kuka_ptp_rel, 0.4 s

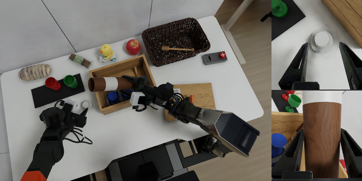R joints 39 106 -47 -49 10 -36, 353 -12 195, 67 73 -13, 64 -48 61, 50. L joints -14 97 -48 1 -14 14, 341 194 79, 57 -41 -71, -58 -81 0, 45. Camera 132 9 855, 26 -9 -96, -31 -95 0

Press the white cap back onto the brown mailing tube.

R: GRIP(7.7)
L: PTP_REL {A1 -0.27, A2 -0.05, A3 0.42, A4 -0.32, A5 0.30, A6 0.24}
L: GRIP(45.7)
